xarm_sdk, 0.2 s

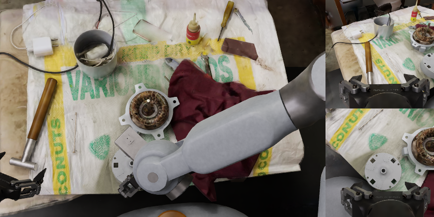R 324 58 55, 17 14 -98, 65 -76 0, 102. L 364 311 127, 62 -33 -71, -47 -88 0, 101. Camera 102 32 1175, 32 -4 -95, -12 -99 0
right.set_servo_cartesian([323.5, 57.8, 55.3, -180.0, -12.7, 40.5])
right.set_gripper_position(850)
left.set_servo_cartesian([364.2, 310.9, 127.3, 179.9, -44.6, -28.1])
left.set_gripper_position(840)

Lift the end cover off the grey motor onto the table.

right.set_servo_cartesian([317.7, 54.8, 84.0, -180.0, -12.8, 40.7])
left.set_servo_cartesian([364.8, 311.3, 127.8, 180.0, -44.7, -28.0])
left.set_gripper_position(849)
